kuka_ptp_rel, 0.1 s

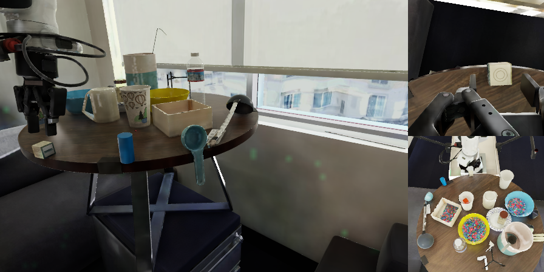R joints 15 -45 -14 -156 -12 100 1, 263 -18 61, -21 -5 -98, -17 99 -2, 57. Camera 55 -603 234, 76 54 -36, 57 -82 -3

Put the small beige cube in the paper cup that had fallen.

PTP_REL {A1 0.02, A2 0.03, A3 0.03, A4 0.02, A5 0.00, A6 0.03, A7 0.14}
GRIP(57.4)
